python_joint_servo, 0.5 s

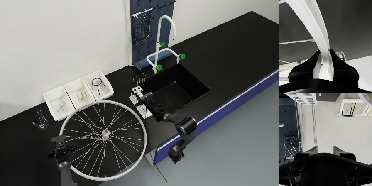R joints 2 86 -33 0 -45 -1, 419 -296 222, 100 3 1, -3 100 -2, 41. L joints -5 87 -58 15 35 -6, 377 304 133, 61 7 -79, 13 97 19, 14. Camera -236 142 1235, 51 -34 -79, -56 -83 0
right.servo_j([0.037, 1.506, -0.583, -0.004, -0.791, -0.015])
right.gripper.move(0.041)
left.servo_j([-0.090, 1.523, -1.010, 0.266, 0.619, -0.107])
left.gripper.move(0.014)

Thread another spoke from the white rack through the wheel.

right.servo_j([-0.053, 1.650, -0.716, -0.006, -0.808, -0.018])
right.gripper.move(0.042)
left.gripper.move(0.009)
